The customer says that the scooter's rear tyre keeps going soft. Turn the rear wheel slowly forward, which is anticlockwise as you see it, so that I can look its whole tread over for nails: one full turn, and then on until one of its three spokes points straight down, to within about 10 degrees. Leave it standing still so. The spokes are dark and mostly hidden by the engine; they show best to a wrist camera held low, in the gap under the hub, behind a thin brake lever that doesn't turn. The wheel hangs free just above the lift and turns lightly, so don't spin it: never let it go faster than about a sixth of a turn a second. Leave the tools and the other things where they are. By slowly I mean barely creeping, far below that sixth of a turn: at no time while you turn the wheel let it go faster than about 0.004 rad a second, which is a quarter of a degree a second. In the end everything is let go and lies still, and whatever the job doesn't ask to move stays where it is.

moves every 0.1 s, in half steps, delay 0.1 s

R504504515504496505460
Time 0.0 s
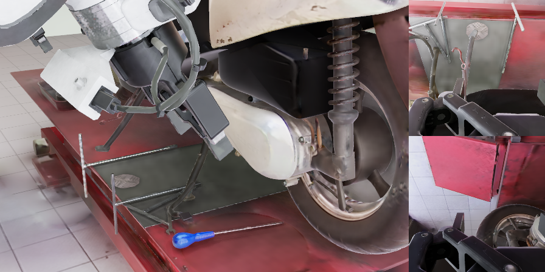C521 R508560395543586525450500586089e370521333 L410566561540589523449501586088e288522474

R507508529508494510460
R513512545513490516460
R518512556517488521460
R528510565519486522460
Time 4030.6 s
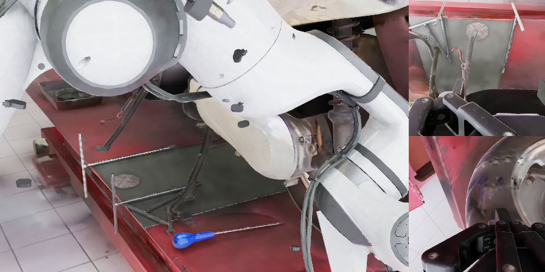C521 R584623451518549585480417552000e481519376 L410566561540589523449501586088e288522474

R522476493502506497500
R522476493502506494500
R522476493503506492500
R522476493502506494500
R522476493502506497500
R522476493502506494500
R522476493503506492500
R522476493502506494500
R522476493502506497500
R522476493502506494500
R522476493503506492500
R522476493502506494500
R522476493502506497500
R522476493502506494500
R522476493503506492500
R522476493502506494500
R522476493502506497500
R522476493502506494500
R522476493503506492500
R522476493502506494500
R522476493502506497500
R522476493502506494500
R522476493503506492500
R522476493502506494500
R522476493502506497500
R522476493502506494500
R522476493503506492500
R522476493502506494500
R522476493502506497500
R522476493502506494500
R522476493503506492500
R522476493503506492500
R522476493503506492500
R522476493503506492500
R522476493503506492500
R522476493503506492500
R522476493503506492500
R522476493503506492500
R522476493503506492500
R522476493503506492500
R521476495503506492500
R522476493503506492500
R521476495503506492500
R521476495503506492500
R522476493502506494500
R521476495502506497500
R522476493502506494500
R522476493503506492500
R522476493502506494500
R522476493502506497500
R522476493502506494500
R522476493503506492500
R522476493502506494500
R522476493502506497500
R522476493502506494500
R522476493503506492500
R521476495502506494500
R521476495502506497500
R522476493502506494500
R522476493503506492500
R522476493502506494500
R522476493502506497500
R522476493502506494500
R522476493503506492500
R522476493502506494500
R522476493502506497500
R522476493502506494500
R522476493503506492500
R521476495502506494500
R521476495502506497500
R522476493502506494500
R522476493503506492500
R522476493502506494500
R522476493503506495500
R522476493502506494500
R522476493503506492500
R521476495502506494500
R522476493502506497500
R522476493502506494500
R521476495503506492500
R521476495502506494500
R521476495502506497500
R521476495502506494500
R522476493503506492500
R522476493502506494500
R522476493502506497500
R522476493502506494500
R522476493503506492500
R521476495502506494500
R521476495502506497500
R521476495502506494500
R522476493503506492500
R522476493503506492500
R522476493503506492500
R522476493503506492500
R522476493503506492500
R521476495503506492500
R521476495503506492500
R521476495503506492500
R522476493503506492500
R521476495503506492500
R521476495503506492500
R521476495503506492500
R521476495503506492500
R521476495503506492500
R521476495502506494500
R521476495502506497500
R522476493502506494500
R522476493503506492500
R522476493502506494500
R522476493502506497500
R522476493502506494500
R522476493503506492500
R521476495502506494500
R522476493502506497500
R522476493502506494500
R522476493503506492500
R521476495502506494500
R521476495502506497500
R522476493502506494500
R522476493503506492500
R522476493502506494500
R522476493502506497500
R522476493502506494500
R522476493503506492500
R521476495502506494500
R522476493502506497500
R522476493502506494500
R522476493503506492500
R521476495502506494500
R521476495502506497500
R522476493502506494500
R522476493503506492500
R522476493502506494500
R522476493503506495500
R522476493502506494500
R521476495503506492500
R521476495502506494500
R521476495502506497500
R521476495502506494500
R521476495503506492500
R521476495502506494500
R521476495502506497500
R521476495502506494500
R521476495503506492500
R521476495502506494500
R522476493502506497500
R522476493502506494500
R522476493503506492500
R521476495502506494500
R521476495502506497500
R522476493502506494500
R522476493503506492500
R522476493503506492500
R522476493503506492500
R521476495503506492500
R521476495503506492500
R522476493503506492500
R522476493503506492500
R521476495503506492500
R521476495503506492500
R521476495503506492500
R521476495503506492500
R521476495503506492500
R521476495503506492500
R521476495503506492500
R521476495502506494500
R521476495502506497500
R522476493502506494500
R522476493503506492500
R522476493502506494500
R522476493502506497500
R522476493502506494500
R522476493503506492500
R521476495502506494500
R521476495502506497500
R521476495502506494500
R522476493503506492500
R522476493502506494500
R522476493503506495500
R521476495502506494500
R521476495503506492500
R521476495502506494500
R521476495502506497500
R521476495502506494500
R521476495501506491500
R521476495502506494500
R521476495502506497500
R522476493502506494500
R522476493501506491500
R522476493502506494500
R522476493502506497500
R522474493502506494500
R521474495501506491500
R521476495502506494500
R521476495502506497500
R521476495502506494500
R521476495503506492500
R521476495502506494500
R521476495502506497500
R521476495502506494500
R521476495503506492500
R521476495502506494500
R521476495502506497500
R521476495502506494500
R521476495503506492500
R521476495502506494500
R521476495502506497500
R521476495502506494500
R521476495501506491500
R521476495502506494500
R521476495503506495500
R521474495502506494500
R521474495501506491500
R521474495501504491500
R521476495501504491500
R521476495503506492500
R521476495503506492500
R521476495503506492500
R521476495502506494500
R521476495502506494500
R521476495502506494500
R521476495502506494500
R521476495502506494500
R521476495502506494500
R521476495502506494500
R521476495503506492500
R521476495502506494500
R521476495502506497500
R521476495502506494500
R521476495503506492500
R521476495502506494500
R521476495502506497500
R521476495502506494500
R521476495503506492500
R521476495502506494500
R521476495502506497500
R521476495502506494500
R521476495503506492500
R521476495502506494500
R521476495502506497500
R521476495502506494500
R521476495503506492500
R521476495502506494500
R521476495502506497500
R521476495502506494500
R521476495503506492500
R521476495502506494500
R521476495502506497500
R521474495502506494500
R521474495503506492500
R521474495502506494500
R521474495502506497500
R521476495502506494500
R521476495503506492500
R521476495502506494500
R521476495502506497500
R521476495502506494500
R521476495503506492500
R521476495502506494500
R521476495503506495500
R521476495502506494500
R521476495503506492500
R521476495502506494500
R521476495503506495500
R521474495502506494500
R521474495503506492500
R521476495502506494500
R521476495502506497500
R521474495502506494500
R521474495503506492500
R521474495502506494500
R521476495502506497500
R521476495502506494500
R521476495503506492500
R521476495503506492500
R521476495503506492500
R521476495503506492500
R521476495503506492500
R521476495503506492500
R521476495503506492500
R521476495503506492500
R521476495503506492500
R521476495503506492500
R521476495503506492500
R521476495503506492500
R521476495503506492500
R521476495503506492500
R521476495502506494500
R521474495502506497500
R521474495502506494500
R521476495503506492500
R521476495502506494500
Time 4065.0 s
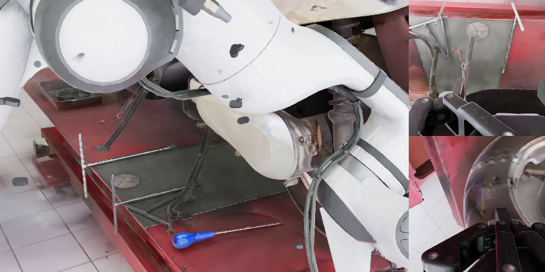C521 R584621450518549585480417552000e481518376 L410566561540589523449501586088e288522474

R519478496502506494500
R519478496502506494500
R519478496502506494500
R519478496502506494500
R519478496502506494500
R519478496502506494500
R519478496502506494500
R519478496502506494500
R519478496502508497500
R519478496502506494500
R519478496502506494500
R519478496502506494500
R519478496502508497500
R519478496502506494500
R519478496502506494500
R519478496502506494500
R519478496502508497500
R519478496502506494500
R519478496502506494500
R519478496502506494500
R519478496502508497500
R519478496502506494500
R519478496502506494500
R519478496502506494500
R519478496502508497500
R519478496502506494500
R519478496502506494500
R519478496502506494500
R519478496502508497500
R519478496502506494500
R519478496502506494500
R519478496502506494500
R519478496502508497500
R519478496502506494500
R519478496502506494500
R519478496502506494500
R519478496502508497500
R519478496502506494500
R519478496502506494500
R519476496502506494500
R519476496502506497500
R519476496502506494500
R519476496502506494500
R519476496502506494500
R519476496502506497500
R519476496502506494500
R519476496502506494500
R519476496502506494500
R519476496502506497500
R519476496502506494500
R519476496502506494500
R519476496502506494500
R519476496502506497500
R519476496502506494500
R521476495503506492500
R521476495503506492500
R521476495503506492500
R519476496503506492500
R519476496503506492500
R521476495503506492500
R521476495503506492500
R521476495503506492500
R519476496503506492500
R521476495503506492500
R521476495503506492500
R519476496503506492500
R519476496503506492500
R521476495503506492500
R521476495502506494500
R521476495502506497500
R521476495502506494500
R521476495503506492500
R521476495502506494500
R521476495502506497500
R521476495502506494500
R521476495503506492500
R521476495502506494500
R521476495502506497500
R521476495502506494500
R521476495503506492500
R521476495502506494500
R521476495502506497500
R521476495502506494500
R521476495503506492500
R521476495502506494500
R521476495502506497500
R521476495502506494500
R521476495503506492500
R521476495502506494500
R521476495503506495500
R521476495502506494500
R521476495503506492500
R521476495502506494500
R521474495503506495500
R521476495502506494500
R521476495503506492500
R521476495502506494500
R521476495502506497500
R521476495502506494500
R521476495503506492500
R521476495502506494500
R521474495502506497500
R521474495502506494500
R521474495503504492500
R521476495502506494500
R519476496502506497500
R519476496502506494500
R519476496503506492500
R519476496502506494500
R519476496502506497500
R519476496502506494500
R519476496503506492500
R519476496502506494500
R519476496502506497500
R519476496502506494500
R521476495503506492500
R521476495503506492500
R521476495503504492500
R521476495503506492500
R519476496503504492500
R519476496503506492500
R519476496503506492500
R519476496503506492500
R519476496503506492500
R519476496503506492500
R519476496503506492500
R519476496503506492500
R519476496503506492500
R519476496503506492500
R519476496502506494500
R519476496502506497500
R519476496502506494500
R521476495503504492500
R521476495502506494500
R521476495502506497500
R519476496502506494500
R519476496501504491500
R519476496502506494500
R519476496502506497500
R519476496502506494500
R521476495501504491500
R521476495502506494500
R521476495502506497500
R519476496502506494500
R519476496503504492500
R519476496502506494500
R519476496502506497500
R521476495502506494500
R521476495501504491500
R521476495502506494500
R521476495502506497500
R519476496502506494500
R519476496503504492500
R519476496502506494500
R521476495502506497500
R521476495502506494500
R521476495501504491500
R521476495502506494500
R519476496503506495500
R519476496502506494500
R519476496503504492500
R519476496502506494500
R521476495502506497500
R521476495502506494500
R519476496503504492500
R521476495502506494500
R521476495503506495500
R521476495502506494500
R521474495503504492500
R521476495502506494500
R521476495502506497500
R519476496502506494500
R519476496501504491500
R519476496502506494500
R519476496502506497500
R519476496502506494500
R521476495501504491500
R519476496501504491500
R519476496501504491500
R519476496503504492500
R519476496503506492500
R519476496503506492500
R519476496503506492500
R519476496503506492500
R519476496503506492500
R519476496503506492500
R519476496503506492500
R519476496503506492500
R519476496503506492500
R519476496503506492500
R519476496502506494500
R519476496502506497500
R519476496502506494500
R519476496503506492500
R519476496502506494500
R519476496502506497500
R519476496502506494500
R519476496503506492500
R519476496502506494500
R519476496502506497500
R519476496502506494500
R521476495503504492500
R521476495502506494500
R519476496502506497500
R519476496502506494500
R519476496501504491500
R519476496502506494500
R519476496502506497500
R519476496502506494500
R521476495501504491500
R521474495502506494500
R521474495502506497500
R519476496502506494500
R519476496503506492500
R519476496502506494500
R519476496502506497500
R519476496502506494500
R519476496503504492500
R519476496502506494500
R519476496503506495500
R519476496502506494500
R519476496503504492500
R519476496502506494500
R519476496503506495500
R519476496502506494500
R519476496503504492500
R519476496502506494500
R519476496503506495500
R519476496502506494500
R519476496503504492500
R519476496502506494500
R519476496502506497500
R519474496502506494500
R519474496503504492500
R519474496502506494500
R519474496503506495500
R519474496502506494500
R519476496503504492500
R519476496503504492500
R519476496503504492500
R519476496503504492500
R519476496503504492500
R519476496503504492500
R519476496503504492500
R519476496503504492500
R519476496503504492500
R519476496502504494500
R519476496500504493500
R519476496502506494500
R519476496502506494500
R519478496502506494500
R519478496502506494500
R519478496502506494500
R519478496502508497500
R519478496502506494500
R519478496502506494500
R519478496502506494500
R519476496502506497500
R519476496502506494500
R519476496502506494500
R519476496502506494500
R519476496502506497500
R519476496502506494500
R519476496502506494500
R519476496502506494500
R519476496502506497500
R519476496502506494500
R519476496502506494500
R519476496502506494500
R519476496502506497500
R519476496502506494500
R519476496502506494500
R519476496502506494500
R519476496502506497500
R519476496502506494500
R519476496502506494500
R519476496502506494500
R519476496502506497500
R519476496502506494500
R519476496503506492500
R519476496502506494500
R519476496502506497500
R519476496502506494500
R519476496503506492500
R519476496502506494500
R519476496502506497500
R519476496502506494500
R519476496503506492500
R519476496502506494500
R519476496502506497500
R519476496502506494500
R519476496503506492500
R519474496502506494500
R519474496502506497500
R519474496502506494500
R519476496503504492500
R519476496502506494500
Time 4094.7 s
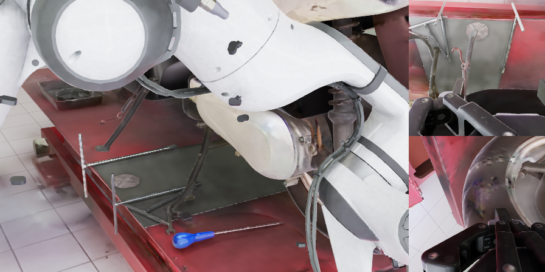C521 R585620449518549585480417552000e480517375 L410566561540589523449501586088e288522474

R519476496503506495500
R519476496502506494500
R519476496503506492500
R519476496503506492500
R519476496503506492500
R519476496503506492500
R519476496503506492500
R519476496503506492500
R519476496503506492500
R519476496503506492500
R519476496503506492500
R519476496503506492500
R519476496503506492500
R519476496503506492500
R519476496503506492500
R519476496503506492500
R519476496502506494500
R519476496503506495500
R519476496502506494500
R519476496503506492500
R519476496502506494500
R519476496503506495500
R519474496502506494500
R519474496503506492500
R519474496502506494500
R519474496502506497500
R519474496502506494500
R519474496503506492500
R519476496502506494500
R519476496503506495500
R519476496502506494500
R519476496503506492500
R519476496502506494500
R519476496503506495500
R519476496502506494500
R519474496503506492500
R519474496502506494500
R519474496503506495500
R519474496502506494500
R519474496503506492500
R519474496502506494500
R519474496502506497500
R519474496502506494500
R519474496503506492500
R519476496502506494500
R519476496503506495500
R519476496502506494500
R519476496503506492500
R519476496502506494500
R519474496503506495500
R519474496502506494500
R519474496503506492500
R519474496502506494500
R519474496502506497500
R519474496502506494500
R519474496503506492500
R519476496502506494500
R519476496502506497500
R519476496502506494500
R519476496503506492500
R519476496502506494500
R519476496503506495500
R519474496502506494500
R519474496503506492500
R519476496503506492500
R519476496503506492500
R519476496503506492500
R519476496503506492500
R519476496503506492500
R519476496503506492500
R519476496503506492500
R519476496503506492500
R519476496503506492500
R519476496503506492500
R519476496503506492500
R519476496503506492500
R519476496503506492500
R519474496502506494500
R519474496503506495500
R519474496502506494500
R519474496503506492500
R519474496502506494500
R519474496502506497500
R519474496502506494500
R519476496503506492500
R519476496502506494500
R519476496503506495500
R519476496502506494500
R519476496503506492500
R519476496502506494500
R519476496503506495500
R519476496502506494500
R519474496503506492500
R519474496502506494500
R519474496502506497500
R519474496502506494500
R519474496503506492500
R519476496502506494500
R519476496503506495500
R519476496502506494500
R519476496503506492500
R519476496502506494500
R519476496503506495500
R519476496502506494500
R519476496503506492500
R519476496502506494500
R519474496503506495500
R519474496502506494500
R519474496503506492500
R519476496502506494500
R519474496502506497500
R519474496502506494500
R519474496503506492500
R519476496502506494500
R519476496502506497500
R519476496502506494500
R519476496503506492500
R519476496502506494500
R519476496503506495500
R519476496502506494500
R519474496503506492500
R519474496502506494500
R519474496503506495500
R519474496502506494500
R519474496503506492500
R519476496503506492500
R519476496503506492500
R519476496503506492500
R519476496503506492500
R519476496503506492500
R519476496503506492500
R519476496503506492500
R519476496503506492500
R519476496503506492500
R519476496503506492500
R519476496503506492500
R519476496503506492500
R519476496503506492500
R519474496502506494500
R519474496502506497500
R519474496502506494500
R519476496503506492500
R519476496503506495500
R519476496502506497500
R519476496503506495500
R519476496503506492500
R519476496502506494500
R519476496503506495500
R519476496502506494500
R519476496503504492500
R519476496502506494500
R519476496503506495500
R519476496502506494500
R519474496503504492500
R519474496502506494500
R519474496503506495500
R519476496502506494500
R519476496503506492500
R519476496503506495500
R519476496502506497500
R519476496503506495500
R519474496503506492500
R519474496502506494500
R519474496503506495500
R519474496502506494500
R519474496503504492500
R519474496502506494500
R519476496502506497500
R519476496502506494500
R519476496503506492500
R519476496502506494500
R519476496502506497500
R519476496502506494500
R519476496503504492500
R519476496502506494500
R519476496503506495500
R519474496502506494500
R519474496503504492500
R519474496502506494500
R519476496502506497500
R519476496502506494500
R519476496503506492500
R519476496502506494500
R519476496502506497500
R519476496502506494500
R519476496503504492500
R519476496503504492500
R519476496503504492500
R519476496503504492500
R519476496503504492500
R519476496503504492500
R518476498503504492500
R518476498502504494500
R518476498502504494500
R518476498502504494500
R518476498502506494500
R518476498502506494500
R518478498502506494500
R518478498502506494500
R518476498503506495500
R518476498502506497500
R518476498502506494500
R518476498502506494500
R518476498502506494500
R518476498502506497500
R518476498502506494500
R518476498502506494500
R518476498502506494500
R518476498502506497500
R518476498502506494500
R518476498502506494500
R518476498502506494500
R518476498502506497500
R518476498502506494500
R518476498502506494500
R518476498502506494500
R518476498502506497500
R518476498502506494500
R518476498503504492500
R518476498502506494500
R518476498502506497500
R518476498502506494500
R519476496503504492500
R519476496502506494500
R519476496502506497500
R519476496502506494500
R519476496503504492500
R519476496502506494500
R519476496502506497500
R519476496502506494500
R519476496503504492500
R519476496502506494500
R519476496503506495500
R519476496502506494500
R519476496503504492500
R519476496502506494500
R519476496503506495500
R519476496502506494500
R519474496503504492500
R519474496502506494500
R519476496502506497500
R519476496502506494500
R519476496503504492500
R519476496502506494500
R519476496502506497500
R519476496502506494500
R519476496503504492500
R519476496503504492500
R519476496503504492500
R519476496503504492500
R519476496503504492500
R518476498503504492500
R518476498503504492500
R518476498503504492500
R518476498503504492500
R518476498503504492500
R518476498503504492500
R518476498502504494500
R518476498503504492500
R518476498502504494500
R518476498502506494500
R518476498502506497500
R518476498502506494500
R518476498502504494500
R518476498502506494500
R518476498502506497500
R518476498502506494500
R518476498502504494500
R518476498502506494500
R518476498502506497500
R518476498502506494500
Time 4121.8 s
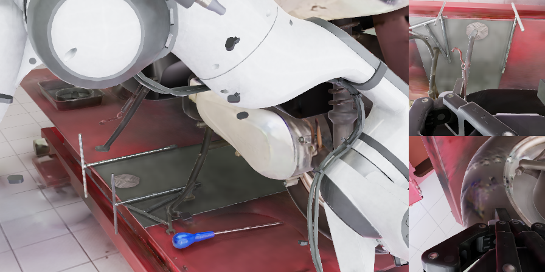C521 R585618449518549585480417552000e480517375 L410566561540589523449501586088e288522474

R518476498503504492500
R518476498502506494500
R518476498502506497500
R518476498502506494500
R518476498503504492500
R518476498502506494500
R518476498502506497500
R518476498502506494500
R518476498503504492500
R518476498502506494500
R519476496502506497500
R519476496502506494500
R519476496503504492500
R519476496502506494500
R519476496503506495500
R519476496502506494500
R518476498503504492500
R519476496502506494500
R519476496503506495500
R519476496502506494500
R519474496503504492500
R519474496502506494500
R519476496502506497500
R519476496502506494500
R518476498503504492500
R519476496502506494500
R519476496502506497500
R519476496502506494500
R519476496503504492500
R519476496502506494500
R519476496503506495500
R519476496502506494500
R519476496503504492500
R519474496502506494500
R519474496503506495500
R519474496502506494500
R519476496503504492500
R519476496503504492500
R519476496503504492500
R518476498503504492500
R518476498503504492500
R518476498502504494500
R518476498502504494500
R518476498502504494500
R518476498502504494500
R518476498502504494500
R518478498502504494500
R518478498502506494500
R518478498502506494500
R518478498502506494500
R518478498502506494500
R518478498502506497500
R518478498502506494500
R518478498502506494500
R518478498502506494500
R518478498502506497500
R518478498502506494500
R518478498502506494500
R518476498502506494500
R518476498502506497500
R518476498502506494500
R518476498502506494500
R518476498502506494500
R518476498502506497500
R518476498502506494500
R518476498502506494500
R518476498502506494500
R518476498502506497500
R518476498502506494500
R518476498502504494500
R518476498502506494500
R518476498502506497500
R518476498502506494500
R518476498502504494500
R518476498502506494500
R518476498502506497500
R518476498502506494500
R518476498502504494500
R518476498502506494500
R518476498502506497500
R518476498502506494500
R518476498502504494500
R518476498502506494500
R518476498502506497500
R518476498502506494500
R518476498502504494500
R518476498502506494500
R518476498502506497500
R518476498502506494500
R518476498502504494500
R518476498502506494500
R518476498502506497500
R518476498502506494500
R518476498502504494500
R518476498502506494500
R518476498502506497500
R518476498502506494500
R518476498503504492500
R518476498503504492500
R518476498503504492500
R518476498503504492500
R518476498503504492500
R518476498503504492500
R518476498503504492500
R518476498503504492500
R518476498503504492500
R518476498503504492500
R518476498503504492500
R518476498503504492500
R518476498503504492500
R518476498503504492500
R518476498502506494500
R518476498502506497500
R518476498502506494500
R518476498503504492500
R518476498502506494500
R518476498502506497500
R518476498502506494500
R518476498503504492500
R518476498502506494500
R518476498502506497500
R518476498502506494500
R518476498503504492500
R518476498502506494500
R518476498503506495500
R518476498502506494500
R518476498503504492500
R518476498502506494500
R518476498502506497500
R518476498502506494500
R518476498503504492500
R518476498502506494500
R518474498503506495500
R518474498502506494500
R518474498503504492500
R518474498502506494500
R518474498503506495500
R518474498502506494500
R518474498503504492500
R518474498502506494500
R518474498503506495500
R518474498502506494500
R518474498503504492500
R518474498502506494500
R518474498502506497500
R518474498502506494500
R518474498503504492500
R518474498502506494500
R518474498503506495500
R518476498502506494500
R518476498503504492500
R518474498502506494500
R518474498503506495500
R518474498502506494500
R518474498503504492500
R518474498502506494500
R518474498502506497500
R518474498502506494500
R518474498503504492500
R518476498503504492500
R518476498503504492500
R518476498503504492500
R518476498503504492500
R518476498503504492500
R518476498503504492500
R518476498503504492500
R518476498503504492500
R518476498503504492500
R518476498503504492500
R518476498503504492500
R518476498503504492500
R518476498503504492500
R518476498502506494500
R518476498502506497500
R518476498502506494500
R518476498503504492500
R518474498502506494500
R518474498503506495500
R518474498502506494500
R518474498503504492500
R518474498502506494500
R518474498503506495500
R518474498502506494500
R518474498503504492500
R518474498502506494500
R518474498502506497500
R518474498502506494500
R518474498503504492500
R518476498502506494500
R518476498503506495500
R518476498503506495500
R518476498503504492500
R518474498503506495500
R518474498503506495500
R518474498503506495500
R518474498503504492500
R518474498502506494500
R518474498502506497500
R518474498502506494500
R518474498503504492500
R518476498503506495500
R518476498502506497500
R518476498503506495500
R518476498503504492500
R518476498502506494500
R518476498503506495500
R518476498502506494500
R518476498503504492500
R518474498502506494500
R518474498503506495500
R518474498502506494500
R518474498503504492500
R518474498502506494500
R518474498503506495500
R518474498503506495500
R518474498503504492500
R518474498503506495500
R518474498502506497500
R518474498502506494500
R518474498503504492500
R518476498503504492500
R518476498503504492500
R518476498503504492500
R518476498503504492500
R518476498503504492500
R518476498503504492500
R518476498503504492500
R518476498503504492500
R518476498503504492500
R518476498503504492500
R518476498503504492500
R518476498503504492500
R518476498503504492500
R518476498502506494500
R518476498502506497500
R518476498502506494500
R518476498503504492500
R518476498502506494500
R518476498503506495500
R518476498502506494500
R518476498503504492500
R518476498502506494500
R518474498503506495500
R518474498502506494500
R518474498503504492500
R518474498502506494500
R518474498502506497500
R518474498502506494500
R518474498503504492500
R518476498503506495500
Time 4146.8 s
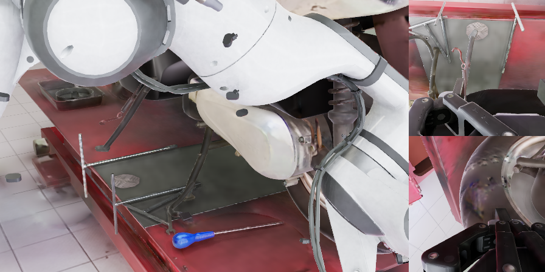C521 R586617448518550585480417553000e479516375 L410566561540589523449501586088e288522474

R518476498503506495500
R518476498503506495500
R518476498503504492500
R518476498503506495500
R518476498502506497500
R518476498503506495500
R518476498503504492500
R518476498502506494500
R518474498503506495500
R518474498502506494500
R518474498503504492500
R518474498502506494500
R518474498503506495500
R518474498502506494500
R518474498503504492500
R518474498503506495500
R518474498502506497500
R518476498502506494500
R518476498503504492500
R518476498502506494500
R518476498503506495500
R518476498502506494500
R518476498503504492500
R518476498502506494500
R518474498503506495500
R518474498502506494500
R518474498503504492500
R518474498502506494500
R518474498503506495500
R518474498502506494500
R518474498503504492500
R518474498503504492500
R518474498503504492500
R518476498503504492500
R518476498503504492500
R518476498502504494500
R518476498502504494500
R518476498502504494500
R518476498502504494500
R517476500502504494500
R517478500502506494500
R517478500502506494500
R517478500502506494500
R517478500502506494500
R517478500503506495500
R517478500502506497500
R517478500503506495500
R517478500502506494500
R517478500503506495500
R517476500502506497500
R517478500503506495500
R517478500502506494500
R517476500503506495500
R517476500502506497500
R517476500503506495500
R517476500502506494500
R517476500503506495500
R518476498502506497500
R518476498503506495500
R517476500502504494500
R517476500503506495500
R517476500502506497500
R518476498503506495500
R517476500502504494500
R517476500503506495500
R517476500502506497500
R518476498503506495500
R518476498503504492500
R518476498503506495500
R518476498502506497500
R518476498503506495500
R518476498503504492500
R518476498503506495500
R518476498502506497500
R518476498503506495500
R518476498503504492500
R518476498502506494500
R518476498503506495500
R518476498502506494500
R518476498503504492500
R518476498502506494500
R518476498503506495500
R518476498502506494500
R518476498503504492500
R518476498502506494500
R518476498503506495500
R518476498502506494500
R518476498503504492500
R518476498502506494500
R518474498503506495500
R518474498502506494500
R518474498503504492500
R518474498503504492500
R518474498503504492500
R518476498503504492500
R518476498503504492500
R517476500503504492500
R517476500503504492500
R517476500503504492500
R518476498503504492500
R518476498503504492500
R517476500503504492500
R517476500503504492500
R518476498503504492500
R518476498503504492500
R517476500502506494500
R517476500502506497500
R518476498502506494500
R517476500503504492500
R517476500502506494500
R518476498502506497500
R518476498502506494500
R518476498503504492500
R518476498502506494500
R518476498502506497500
R518476498502506494500
R518476498503504492500
R518476498502506494500
R518476498503506495500
R518476498502506494500
R518474498503504492500
R518474498502506494500
R518474498503506495500
R518474498502506494500
R518474498503504492500
R518474498502506494500
R518474498502506497500
R518476498502506494500
R518476498503504492500
R517476500502506494500
R517476500502506497500
R518476498502506494500
R518476498503504492500
R518476498502506494500
R518476498503506495500
R518476498502506494500
R518476498503504492500
R518476498502506494500
R518476498503506495500
R518474498502506494500
R518474498503504492500
R518474498502506494500
R518476498503506495500
R518476498502506494500
R518476498503504492500
R518476498502506494500
R518474498502506497500
R518474498502506494500
R518474498503504492500
R518476498502506494500
R518476498502506497500
R518476498502506494500
R518476498503504492500
R518476498503504492500
R517476500503504492500
R517476500503504492500
R518476498503504492500
R518476498503504492500
R518476498503504492500
R518476498503504492500
R518476498503504492500
R517476500503504492500
R517476500503504492500
R518476498503504492500
R518476498503504492500
R517476500503504492500
R517476500502506494500
R518476498503506495500
R518476498502506494500
R518476498503504492500
R518476498502506494500
R518476498503506495500
R518476498502506494500
R518476498503504492500
R518476498502506494500
R518476498502506497500
R518474498502506494500
R518474498503504492500
R518474498502506494500
R518476498503506495500
R518476498502506494500
R518476498503504492500
R518476498502506494500
R518476498502506497500
R518476498502506494500
R518476498503504492500
R518474498502506494500
R518474498503506495500
R518474498502506494500
R518476498503504492500
R518474498502506494500
R518474498502506497500
R518474498502506494500
R518474498503504492500
R517476500503506495500
R517476500503506495500
R517476500503506495500
R517476500503504492500
R517476500503506495500
R517476500502506497500
R517476500503506495500
R517476500503504492500
R517476500502506494500
R517476500503506495500
R518476498502506494500
R518476498503504492500
R518476498502506494500
R518476498503506495500
R518474498502506494500
R518476498503504492500
R518474498502506494500
R518474498503506495500
R518474498502506494500
R518474498503504492500
R518474498503504492500
R517476500503504492500
R517476500503504492500
R517476500503504492500
R517476500503504492500
R517476500503504492500
R517476500503504492500
R517476500503504492500
R517476500503504492500
R517476500503504492500
R517476500503504492500
R517476500503504492500
R517476500503504492500
R517476500502506494500
R517476500502506497500
R517476500502506494500
R517476500503504492500
R517476500502506494500
R517476500502506497500
R518476498502506494500
R517476500503504492500
R517476500502506494500
R517476500502506497500
R518474498502506494500
R517474500503504492500
R517474500502506494500
R517476500502506497500
R517476500502506494500
R517474500503504492500
R518474498502506494500
R518474498503506495500
R517474500502506494500
R517474500503504492500
R517474500502506494500
R517474500503506495500
R518474498502506494500
R518474498503504492500
R518474498502506494500
R517474500502506497500
R517476500502506494500
R517476500503504492500
R517476500502506494500
R517476500502506497500
R517476500502506494500
R517476500503504492500
R517476500502506494500
R517476500503506495500
R517476500502506494500
R517474500503504492500
R517474500502506494500
R517474500503506495500
R517474500502506494500
R517474500503504492500
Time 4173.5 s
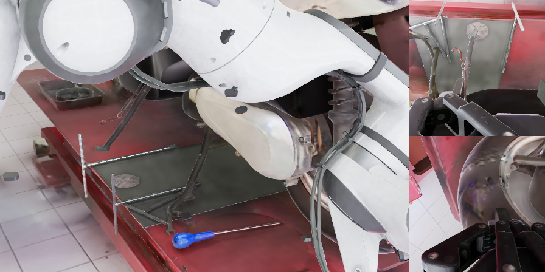C521 R586615447518550585480417553000e479515374 L410566561540589523449501586088e288522474

R517474500502506494500
R517474500503506495500
R517474500502506494500
R517474500503504492500
R518474498502506494500
R518474498503506495500
R517474500502506494500
R517474500503504492500
R517474500503504492500
R517474500503504492500
R517474500503504492500
R517474500503504492500
R517474500503504492500
R517474500503504492500
R517474500503504492500
R517474500503504492500
R517474500503504492500
R517474500503504492500
R517474500503504492500
R517474500503504492500
R517474500503504492500
R517474500502506494500
R517474500502506497500
R517474500502506494500
R517476500503504492500
R517476500502506494500
R517476500502506497500
R517476500502506494500
R517476500503504492500
R517476500502506494500
R517476500503506495500
R517474500502506494500
R517474500503504492500
R517474500502506494500
R517476500502506497500
R517474500502506494500
R517474500503504492500
R517474500502506494500
R517474500503506495500
R517474500502506494500
R517474500503504492500
R517474500502506494500
R517474500503506495500
R517474500502506494500
R517474500503504492500
R517474500502506494500
R517474500502506497500
R517474500502506494500
R517474500503504492500
R517476500502506494500
R517476500503506495500
R517476500502506494500
R517474500503504492500
R517474500502506494500
R517474500503506495500
R517474500502506494500
R517474500503504492500
R517474500502506494500
R517474500502506497500
R517474500502506494500
R517474500503504492500
R517476500502506494500
R517476500503506495500
R517476500503506495500
R517476500503504492500
R517476500503506495500
R517476500503506495500
R517476500503506495500
R517474500503504492500
R517474500503504492500
R517474500503504492500
R517476500503504492500
R517476500503504492500
R517476500503504492500
R517476500503504492500
R517476500503504492500
R517476500503504492500
R517476500503504492500
R517476500503504492500
R517476500503504492500
R517476500503504492500
R517476500503504492500
R517474500503506495500
R517474500502506497500
R517474500503506495500
R517474500503504492500
R517474500502506494500
R517474500503506495500
R517474500502506494500
R517474500503504492500
R517474500502506494500
R517474500503506495500
R517474500502506494500
R517474500503504492500
R517474500502506494500
R517474500503506495500
R517474500502506494500
R517474500503504492500
R517474500502506494500
R517474500503506495500
R517474500502506494500
R517474500503504492500
R517474500502506494500
R517474500502506497500
R517474500502506494500
R517474500503504492500
R517476500503506495500
R517476500503506495500
R517476500503506495500
R517476500503504492500
R517476500503506495500
R517476500503506495500
R517476500503506495500
R517474500503504492500
R517474500503506495500
R517474500502506497500
R517474500503506495500
R517474500503504492500
R517474500502506494500
R517474500503506495500
R517474500502506494500
R517474500503504492500
R517474500502506494500
R517474500503506495500
R517474500502506494500
R517474500503504492500
R517474500502506494500
R517474500503506495500
R517474500502506494500
R517474500503504492500
R517474500503504492500
R517474500503504492500
R517476500503504492500
R517476500503504492500
R517476500503504492500
R517476500503504492500
R517476500503504492500
R517476500503504492500
R517476500503504492500
R517476500503504492500
R517476500503504492500
R517476500503504492500
R517476500503504492500
R517476500503506495500
R517474500502506497500
R517474500503506495500
R517474500503504492500
R517476500502504494500
R517474500503506495500
R517476500502504494500
R517476500503504492500
R517476500502504494500
R517476500503506495500
R517476500503506495500
R517474500503504492500
R517474500503506495500
R517474500503506495500
R517474500503506495500
R517474500503504492500
R517474500503506495500
R517474500503506495500
R517474500503506495500
R517474500503504492500
R517474500503506495500
R517474500503506495500
R517474500503506495500
R517474500503504492500
R517474500503506495500
R517474500503506495500
R517474500503506495500
R517474500503504492500
R517474500503506495500
R517474500503506495500
R517474500503506495500
R517474500503504492500
R517474500503506495500
R517474500502506497500
R517474500503506495500
R517474500503504492500
R517474500502504494500
R517474500503506495500
R517474500502504494500
R517474500503504492500
R517474500503506495500
R517474500502506497500
R517476500503506495500
R517476500503504492500
R517476500503506495500
R517476500503506495500
R517474500503506495500
R517474500503504492500
R517474500503504492500
R517474500503504492500
R517476500503504492500
R517476500503504492500
R517476500503504492500
R517476500503504492500
R517476500503504492500
R517476500503504492500
R517476500503504492500
R517476500503504492500
R517476500503504492500
R517476500503504492500
R517476500503504492500
R517476500503506495500
R517476500502506497500
R517476500503506495500
R517476500503504492500
R517474500502504494500
R517474500503506495500
R517476500502504494500
R517476500503504492500
R517476500503506495500
R517476500502506497500
R517476500503506495500
R517476500503504492500
R517476500503504495500
R517476500503506495500
R517476500503504495500
R517476500503504492500
R517476500503504495500
R517474500503506495500
R517474500503504495500
R517476500503504492500
R517476500503504495500
R517476500502506497500
R517476500502506494500
R517476500503504492500
R517476500502504494500
R517476500502506497500
R517476500502504494500
R517476500503504492500
R517476500502504494500
R517476500502506497500
R517476500503504495500
R517476500503504492500
R517476500502504494500
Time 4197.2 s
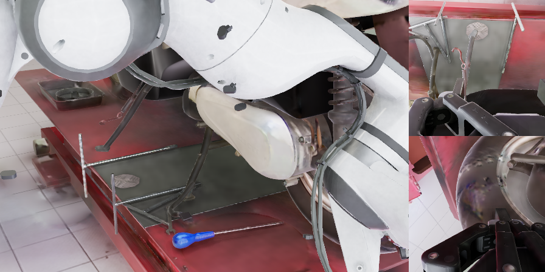C521 R586614447518550585480417553000e478515374 L410566561540589523449501586088e288522474

R517476500503506495500
R517476500503504495500
R517476500503504492500
R517476500503504495500
R517476500502506497500
R517476500503504495500
R517476500503504492500
R517476500502504494500
R517476500503506495500
R517476500502504494500
R517476500503504492500
R517476500502504494500
R517476500503506495500
R517476500503504495500
R517476500503504492500
R517476500503504492500
R517476500503504492500
R517476500503504492500
R517476500503504492500
R517476500503504492500
R517476500503504492500
R517476500503504492500
R517476500503504492500
R517476500503504492500
R517476500503504492500
R517476500503504492500
R517476500503504492500
R517476500503504492500
R517476500503506495500
R517476500502506497500
R517476500503504495500
R517476500503504492500
R517476500502504494500
R517476500503506495500
R517474500502504494500
R517474500503504492500
R517476500503504495500
R517476500502506497500
R517476500503506495500
R517476500503504492500
R517476500503506495500
R517476500502506497500
R517476500503506495500
R517476500503504492500
R517476500502504494500
R517476500503506495500
R517476500503504495500
R517476500503504492500
R517476500503504495500
R517476500502506497500
R517476500503504495500
R517476500503504492500
R517476500502504494500
R517476500503506495500
R517476500502504494500
R517476500503504492500
R517476500502504494500
R517476500502506497500
R517476500503504495500
R517476500503504492500
R517476500503504495500
R517476500503506495500
R517476500503504495500
R517476500503504492500
R517476500503504495500
R517476500503506495500
R517476500503504495500
R517476500503504492500
R517476500503504495500
R517476500503506495500
R517476500503504495500
R517476500503504492500
R517476500503504495500
R517476500502506497500
R517476500502504494500
R517476500503504492500
R517476500503504492500
R517476500503504492500
R517476500503504492500
R517476500503504492500
R517476500503504492500
R517476500503504492500
R517476500503504492500
R517476500503504492500
R517476500503504492500
R517476500503504492500
R517476500503504492500
R517476500503504492500
R517476500503504492500
R517476500503504495500
R517476500502506497500
R517476500503504495500
R517476500503504492500
R517476500502504494500
R517476500503506495500
R517476500502504494500
R517476500503504492500
R517476500503504495500
R517476500502506497500
R517476500503504495500
R517476500503504492500
R517476500502504494500
R517476500503506495500
R517476500502504494500
R517476500503504492500
R517476500503504495500
R517476500502506497500
R517476500503504495500
R517476500503504492500
R517476500502504494500
R517476500503506495500
R517476500502504494500
R517476500503504492500
R517476500503504495500
R517476500503506495500
R517476500503504495500
R517476500503504492500
R517476500503504495500
R517476500502506497500
R517476500503504495500
R517476500503504492500
R517476500502504494500
R517476500503506495500
R517476500502504494500
R517476500503504492500
R517476500503504495500
R517476500502506497500
R517476500503504495500
R517476500503504492500
R517476500502504494500
R517476500503506495500
R517476500502504494500
R517476500503504492500
R517476500503504495500
R517476500502506497500
R517476500503504495500
R517476500503504492500
R517476500503504492500
R517476500503504492500
R517476500503504492500
R517476500503504492500
R517476500503504492500
R517476500503504492500
R517476500503504492500
R517476500503504492500
R517476500503504492500
R517476500503504492500
R517476500503504492500
R517476500503504492500
R517476500503504492500
R517476500502504494500
R517476500503506495500
R517476500503504495500
R517476500503504492500
R517476500503504495500
R517476500502506497500
R517476500503504495500
R517476500503504492500
R517476500502504494500
R517476500503506495500
R517476500502504494500
R517476500503504492500
R517476500502504494500
R517476500502506497500
R516476501503504495500
R516476501503504492500
R517476500503504495500
R517476500503506495500
R517476500503504495500
R517476500503504492500
R517476500503504495500
R517476500503506495500
R517476500503504495500
R517476500503504492500
R517476500503504495500
R516476501502506497500
R516476501503504495500
R517476500503504492500
R517476500502504494500
R517476500503506495500
R517476500502504494500
R517476500503504492500
R517476500502504494500
R517476500502506497500
R517476500503504495500
R516476501503504492500
R516476501503504495500
R516476501503506495500
R516476501503504495500
R516476501503504492500
R517476500503504495500
R517476500503506495500
R517476500503504495500
R517476500503504492500
R517476500503504495500
R516476501503506495500
R517476500503504495500
R517476500503504492500
R516476501503504492500
R516476501503504492500
R517476500503504492500
R517476500503504492500
R517476500503504492500
R516476501503504492500
R516476501503504492500
R517476500503504492500
R517476500503504492500
R517476500503504492500
R516476501503504492500
R516476501503504492500
R517476500503504492500
R517476500503504495500
R517476500502506497500
R516474501503504495500
R516476501503504492500
R517476500502504494500
R517476500503506495500
R517476500502504494500
R516476501503504492500
R517476500502504494500
R517476500502506497500
R516476501503504495500
R516476501503504492500
R516476501503504495500
R516476501502506497500
R516476501503504495500
R516476501503504492500
R516476501502504494500
R517476500503506495500
R517476500502504494500
R516476501503504492500
R516476501503504495500
R516476501503506495500
R516476501503504495500
R516474501503504492500
R516474501503504495500
R516476501503506495500
R516474501503504495500
R516474501503504492500
R516476501503504495500
R517476500502506497500
R517476500503504495500
R516476501503504492500
R516474501502504494500
R516474501503506495500
R516476501502504494500
R516476501503504492500
R516476501503504495500
R516476501502506497500
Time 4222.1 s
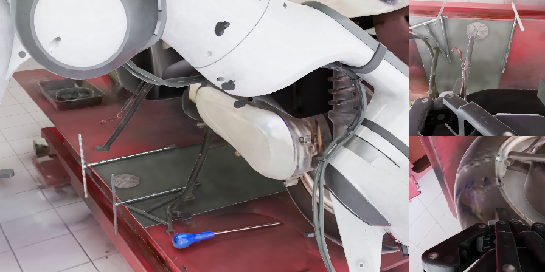C521 R587612446519550585480417553000e478514374 L410566561540589523449501586088e288522474

R516476501503504495500
R516476501503504492500
R516476501503504495500
R516476501502506497500
R516476501503504495500
R516476501503504492500
R516476501502504494500
R516476501503506495500
R516476501502504494500
R516474501503504492500
R516476501503504492500
R516476501503504492500
R516476501503504492500
R516476501503504492500
R516476501503504492500
R516476501503504492500
R516476501503504492500
R516476501503504492500
R516476501503504492500
R516476501503504492500
R516476501503504492500
R516476501503504492500
R516476501503504492500
R516476501503504495500
R516476501503506495500
R516476501503504495500
R516476501503504492500
R516474501503504495500
R516474501503506495500
R516474501503504495500
R516474501503504492500
R516474501503504495500
R516476501502506497500
R516476501502504494500
R516476501503504492500
R516476501502504494500
R516476501502506497500
R516476501502504494500
R516476501503504492500
R516476501502504494500
R516476501502506497500
R516476501503504495500
R516476501503504492500
R516476501502504494500
R516476501502506497500
R516476501503504495500
R516476501503504492500
R516476501502504494500
R516476501503506495500
R516476501502504494500
R516476501503504492500
R516476501503504495500
R516476501503506495500
R516476501503504495500
R516476501503504492500
R516476501503504495500
R516476501503506495500
R516476501503504495500
R516476501503504492500
R516476501503504495500
R516476501502506497500
R516474501503504495500
R516474501503504492500
R516474501502504494500
R516476501503506495500
R516476501503504495500
R516476501503504492500
R516476501503504495500
R516476501502506497500
R516476501503504495500
R516476501503504492500
R516476501503504492500
R516476501503504492500
R516476501503504492500
R516476501503504492500
R516476501503504492500
R516476501503504492500
R516476501503504492500
R516476501503504492500
R516476501503504492500
R516476501503504492500
R516476501503504492500
R516476501503504492500
R516476501503504492500
R516476501503504495500
R516476501503506495500
R516476501503504495500
R516476501503504492500
R516476501503504495500
R516476501503506495500
R516476501503504495500
R516476501503504492500
R516476501503504495500
R516476501502506497500
R516474501503504495500
R516474501503504492500
R516474501502504494500
R516476501503506495500
R516476501503504495500
R516476501503504492500
R516476501503504495500
R516476501502506497500
R516476501503504495500
R516476501503504492500
R516476501503504495500
R516476501502506497500
R516476501503504495500
R516476501503504492500
R516476501503504495500
R516476501503506495500
R516476501503504495500
R516476501503504492500
R516474501503504495500
R516474501503506495500
R516474501503504495500
R516476501503504492500
R516476501502504494500
R516476501502506497500
R516476501502504494500
R516476501503504492500
R516476501503504495500
R516476501502506497500
R516476501503504495500
R516476501503504492500
R516476501502504494500
R516476501503506495500
R516476501502504494500
R516476501503504492500
R516476501503504495500
R516476501503506495500
R516476501503504495500
R516476501503504492500
R516476501503504492500
R516476501503504492500
R516476501503504492500
R516476501503504492500
R516476501503504492500
R516476501503504492500
R516476501503504492500
R516476501503504492500
R516476501503504492500
R516476501503504492500
R516476501503504492500
R516476501503504492500
R516476501503504492500
R516476501503504495500
R516476501503506495500
R516476501503504495500
R516476501503504492500
R516476501503504495500
R516474501503506495500
R516474501503504495500
R516474501503504492500
R516474501503504495500
R516476501502506497500
R516476501502504494500
R516476501503504492500
R516476501502504494500
R516476501502506497500
R516476501503504495500
R516476501503504492500
R516476501502504494500
R516476501502506497500
R516476501502504494500
R516476501503504492500
R516476501503504495500
R516476501502506497500
R516476501503504495500
R516476501503504492500
R516476501502504494500
R516476501503506495500
R516476501503504495500
R516476501503504492500
R516476501503504495500
R516476501503506495500
R516476501503504495500
R516476501503504492500
R516476501503504495500
R516476501503506495500
R516476501503504495500
R516476501503504492500
R516476501503504495500
R516476501503506495500
R516476501503504495500
R516476501503504492500
R516476501503504495500
R516476501503506495500
R516474501503504495500
R516474501503504492500
R516474501503504495500
R516476501502506497500
R516476501502504494500
R516476501503504492500
R516476501503504492500
R516476501503504492500
R516476501503504492500
R516476501503504492500
R516476501503504492500
R516476501503504492500
R516476501503504492500
R516476501503504492500
R516476501503504492500
R516476501503504492500
R516476501503504492500
R516476501503504492500
R516476501503504492500
R516476501502504494500
R516476501502506497500
R516476501503504495500
R516476501503504492500
R516476501502504494500
R516476501502506497500
R516476501503504495500
R516476501503504492500
R516476501503504495500
R516476501503506495500
R516476501503504495500
R516476501503504492500
R516476501503504495500
R516476501502506497500
R516476501503504495500
R516476501503504492500
R516476501502504494500
R516476501503506495500
R516476501502504494500
R516476501503504492500
R516476501502504494500
R516476501503506495500
R516476501503504495500
R516476501503504492500
R516476501503504495500
R516476501503506495500
R516476501503504495500
R516476501503504492500
R516476501503504495500
R516476501503506495500
R516476501503504495500
R516476501503504492500
R516476501503504495500
R516476501503506495500
R516476501503504495500
R516476501503504492500
R516476501503504495500
R516476501503506495500
R516474501503504495500
R516474501503504492500
R516474501503504495500
R516476501502506497500
R516476501502504494500
R516476501503504492500
